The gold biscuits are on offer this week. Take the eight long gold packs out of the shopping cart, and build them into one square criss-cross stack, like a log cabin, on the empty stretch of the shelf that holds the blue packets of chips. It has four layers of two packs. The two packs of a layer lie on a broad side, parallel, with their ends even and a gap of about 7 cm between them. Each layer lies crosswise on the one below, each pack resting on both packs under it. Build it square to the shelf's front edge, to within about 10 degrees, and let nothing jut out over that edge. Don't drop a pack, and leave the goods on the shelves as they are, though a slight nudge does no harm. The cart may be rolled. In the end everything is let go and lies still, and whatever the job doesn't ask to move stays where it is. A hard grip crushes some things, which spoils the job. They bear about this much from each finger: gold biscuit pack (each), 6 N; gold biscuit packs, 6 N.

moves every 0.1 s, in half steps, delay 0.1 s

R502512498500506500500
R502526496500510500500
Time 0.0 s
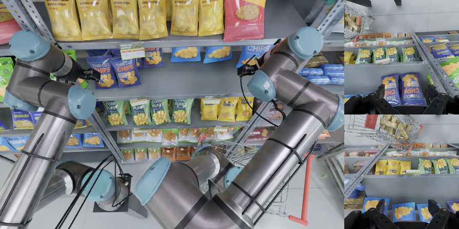C558 R584640383501587549400501499088 L417644379501589546400500501088

R507560490498524502500
R511588487498536504500
R515632479496556504500
R519666473496570506500
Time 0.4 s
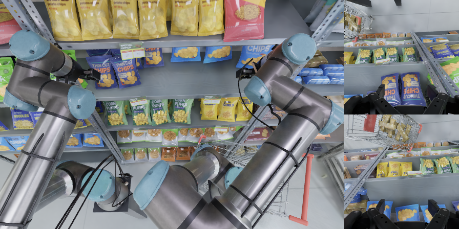C558 R585648382505587548401500510088 L417644379501589546400500501088

R524694467496584506500
R524712463496594508500
R526722461496602508500
R526728459496606508500
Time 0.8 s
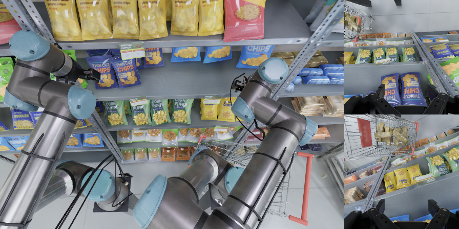C558 R588672379519589542410498544088 L417644379501589546400500501088

R526732457494608508500
R524732457494608508500
R524732455494608508500
R522732455494606506500
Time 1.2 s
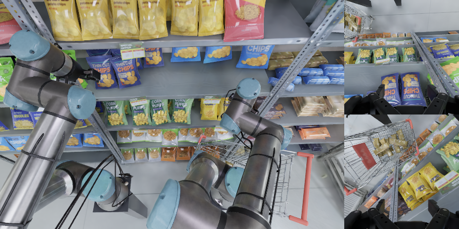C558 R591700374531591528439497579088 L417644379501589546400500501088

R522732455494604506500
R522732455494604506500
R520732455494602506500
R518732455496600508500
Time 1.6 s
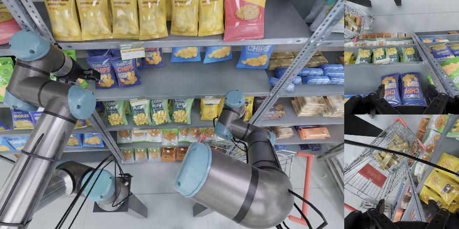C558 R594728370537593510479498598088 L417644379501589546400500501088

R516734455496600508500
R514734455498600508500
R514734457498602508500
R512734457499604510500
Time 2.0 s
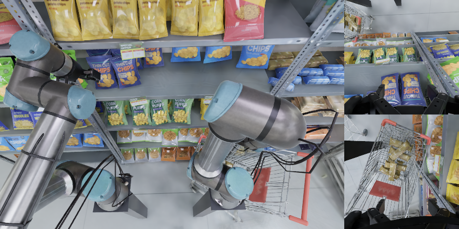C558 R597756365534594493520500598088 L417644379501589546400500501088

R512734459501604510500
R510736460501606510500
R508736460501606510500
R508736462501606510500
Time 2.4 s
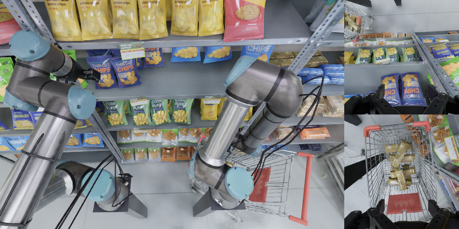C558 R598784360524595481560501580088 L417644379501589546400500501088

R508734462501606510500
R508730462501604510500
R506708466502592508500
R506688470500582508500
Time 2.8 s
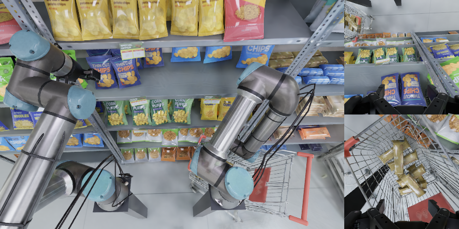C558 R600811356510596474588504547088 L417644379501589546400500501088

R503646476500564506500
R501612482500548504500
R501574488500532502500
R500544492500518502500
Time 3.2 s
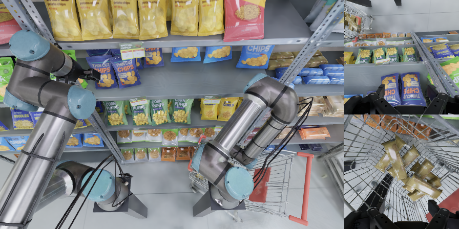C558 R600828354501596473597506523088 L417644379501589546400500501088

R500524496500510502500
R500512498
R500506498
R500504498
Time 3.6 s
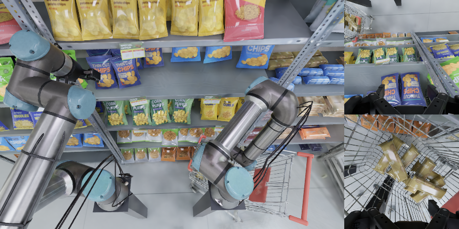C558 R600831353499596473598506519088 L417644379501589546400500501088

hold
hold
hold
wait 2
R494512502498494498490
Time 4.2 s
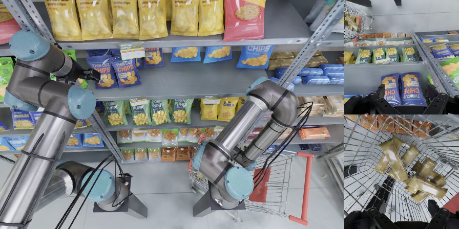C558 R600831353499596473598507519088 L417644379501589546400500501088

R490526503498490498490
R478560509494476498490
R469592512490464495490
R457630518486450495493
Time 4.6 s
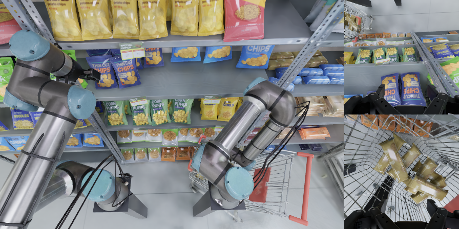C558 R599836354501596471597506524077 L417644379501589546400500501088

R447658521484438493500
R447674519482440495500
R449680517484442495500
R461666512488456495500
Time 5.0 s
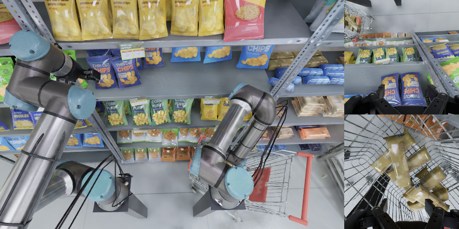C558 R593855356511594466588507546077 L417644379501589546400500501088

R472650509492468498500
R482618505494480498500
R490590501496490498500
R494558502498494500500
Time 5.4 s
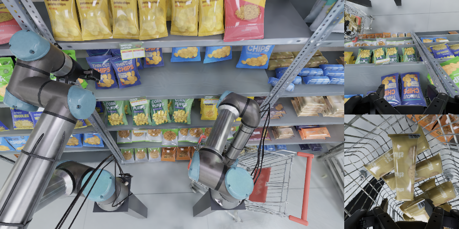C558 R590872357516592465582507557077 L417644379501589546400500501088

R498534500
R498518500
R500508500
hold
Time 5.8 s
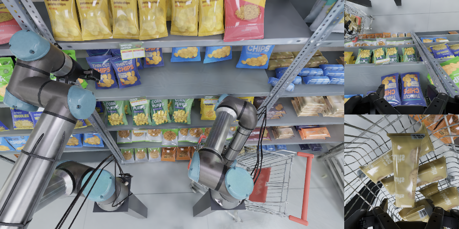C558 R589876357516592465581508558077 L417644379501589546400500501088

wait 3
R498506502
R496512506
R489530511
R485544515500498498500
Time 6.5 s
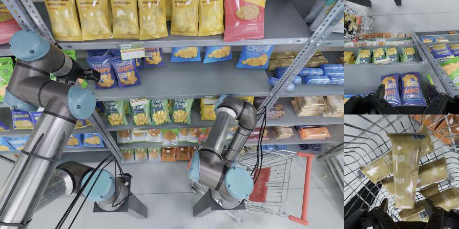C558 R589877358516592465581508558077 L417644379501589546400500501088

R483554515
R483560515
R485552511
R490544507
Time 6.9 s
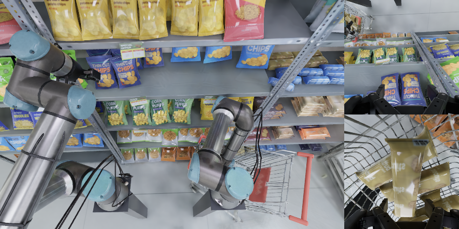C558 R587883360517592465581507558077 L417644379501589546400500501088

R494528504498500500489
R496516502498500500489
R498510500498500500483
R498506500500500500483
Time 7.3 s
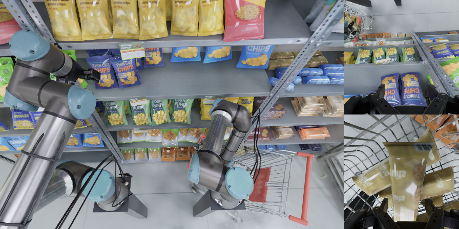C558 R587887360517592465581507559075 L417644379501589546400500501088

R500502500500500500487
R500502500500500500494
hold
hold
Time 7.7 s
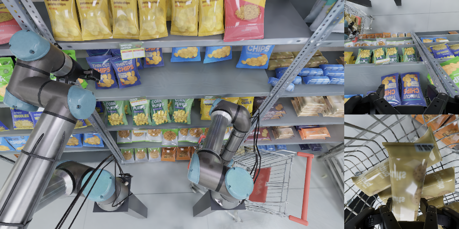C558 R586887360517592464581508559060 L417644379501589546400500501088

hold
R498502500
R498506500
R498506500
R498504500
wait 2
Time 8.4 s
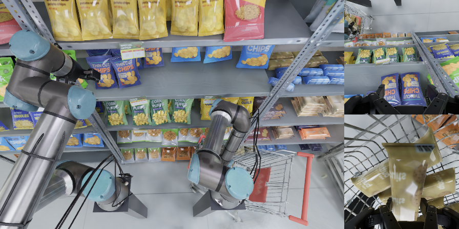C558 R586888360517592464581508559060 L417644379501589546400500501088

hold
R500504500
R500506500
R500506500
R500504500
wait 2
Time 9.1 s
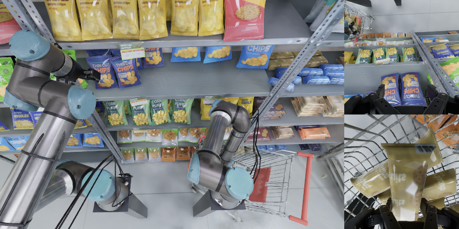C558 R586889360517592464581508559060 L417644379501589546400500501088

hold
R500504500
R500508502
R500506502
R500506502
R500502500
hold
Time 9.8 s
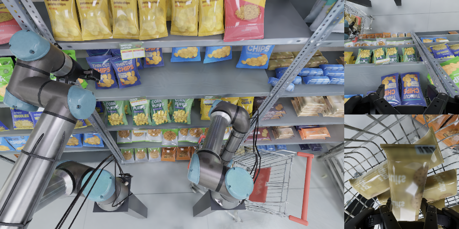C558 R586890360517592464581508559060 L417644379501589546400500501088

hold
R498504500
R498506500
R498506500
R500506500
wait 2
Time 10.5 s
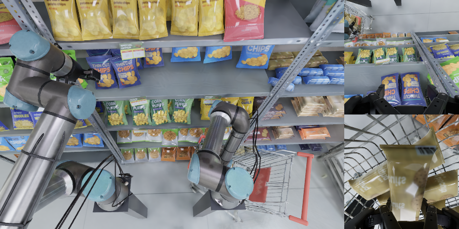C558 R586890360517592464581508559060 L417644379501589546400500501088

hold
hold
R500502500
hold
hold
hold
hold
hold
R498502500
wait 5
R500494500
R500490500
R500488500
R500486502
R502488506
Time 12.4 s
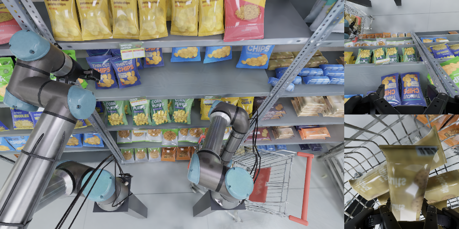C558 R586890360517592464581508559060 L417644379501589546400500501088

R502490504
R502494504
R502496504
R502496504
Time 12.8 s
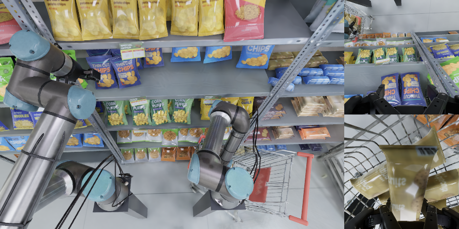C558 R586890360517592464581508559060 L417644379501589546400500501088

R502496504
R502496504
R502498504
hold
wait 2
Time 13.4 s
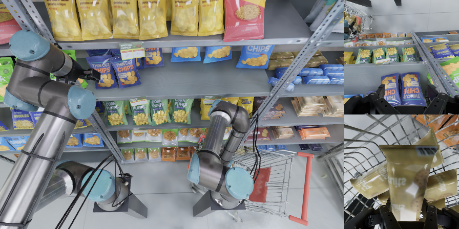C558 R586889360517592464581508559060 L417644379501589546400500501088

hold
R500494500
R502488498
R504470498
R506454496
R514422495
R522394493500502500500
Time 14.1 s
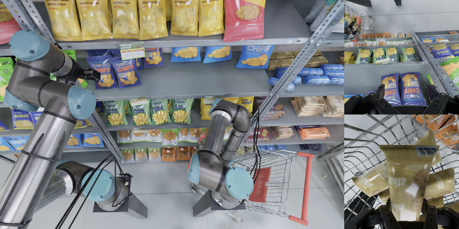C558 R586885360517592464581508559060 L417644379501589546400500501088

R531358490500504500500
R539332488500506500500
R543304490
R544284492498504498500
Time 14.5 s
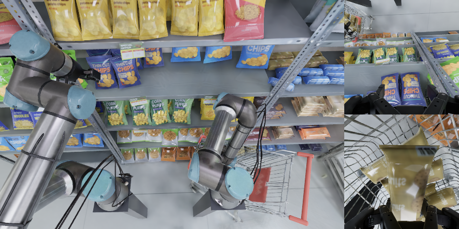C558 R590868359517592464582508557060 L417644379501589546400500501088

R540268496498498498500
R536258502498494496500
R524250507498486496500
R515248513498480494500
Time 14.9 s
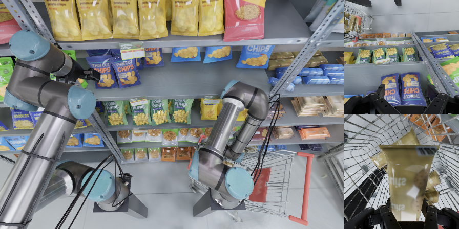C558 R595840360518591464581507558060 L417644379501589546400500501088

R507246518500474492500
R501246520500470492500
R499246526500466492500
R497246528500464492500
